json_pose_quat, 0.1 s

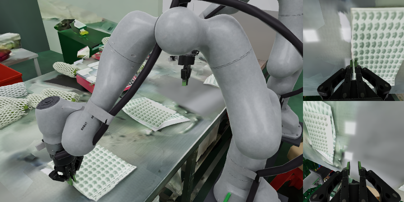R 476 -245 97, -9 31 -95, 13 -94 -32, 31. L 515 559 25, 0 -1 -100, -2 -100 1, 9. Camera -46 837 719, 49 -69 -53, -82 -58 0
{"right": {"position": [0.476, -0.245, 0.097], "rotation": [0.159, -0.984, -0.073, 0.036], "gripper": 0.031}, "left": {"position": [0.515, 0.559, 0.025], "rotation": [0.003, 1.000, -0.011, 0.001], "gripper": 0.009}}

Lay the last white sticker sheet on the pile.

{"right": {"position": [0.469, -0.334, 0.105], "rotation": [0.201, -0.974, -0.096, 0.041], "gripper": 0.030}, "left": {"position": [0.520, 0.562, 0.023], "rotation": [0.002, 1.000, -0.011, 0.001], "gripper": 0.000}}
